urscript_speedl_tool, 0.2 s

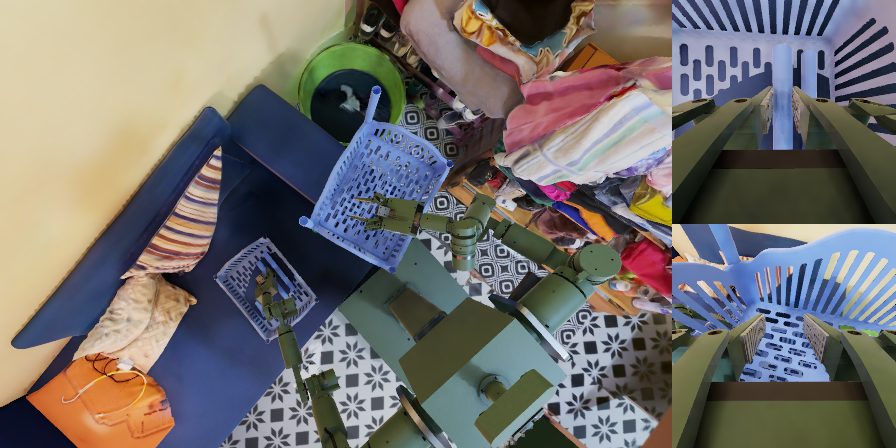R 65 1052 90, -72 67 19, 26 0 96, 48. L -329 1589 -160, -22 90 36, 77 -7 63, 21. Camera 1640, 0 100 4, 100 0 0

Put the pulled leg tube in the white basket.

speedl(in_tool([0.000, 0.000, 0.000, 0.00, 0.00, 0.00]), a=5) # right
rq_move(105) # right
speedl(in_tool([-0.028, -0.006, 0.062, 0.00, 0.00, 0.00]), a=5) # left
rq_move(255) # left
